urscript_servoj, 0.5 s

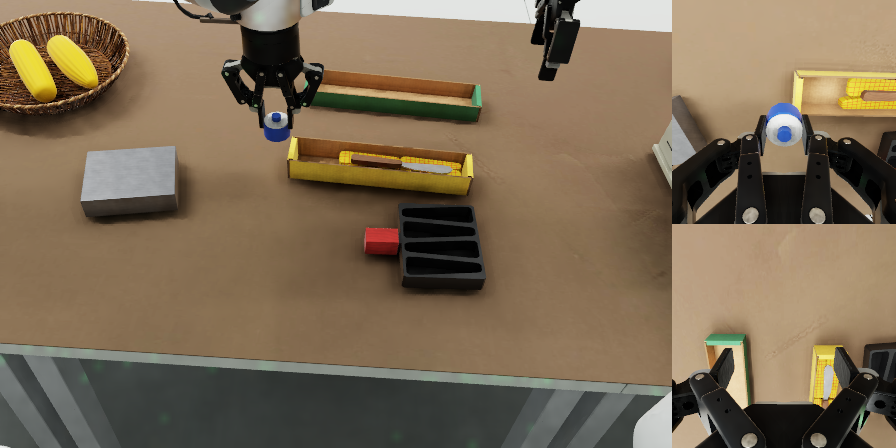R joints 24 6 -19 -111 3 114 99, 570 -312 175, -1 -1 -100, -100 6 1, 87. L joints -34 12 -2 -113 -2 123 -28, 501 64 101, -1 -3 -100, -4 -100 3, 38. Camera -246 -17 721, 66 -1 -75, 3 -100 4
servoj([0.4242, 0.0999, -0.3324, -1.9330, 0.0572, 1.9921, 1.7254]) # right
rq_move(1) # right
servoj([-0.5887, 0.2032, -0.0285, -1.9640, -0.0400, 2.1446, -0.4946]) # left
rq_move(145) # left

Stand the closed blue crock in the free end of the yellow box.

rq_move(0) # right
servoj([-0.6492, 0.3330, -0.0509, -1.7964, 0.0103, 2.0941, -0.5712]) # left
rq_move(255) # left
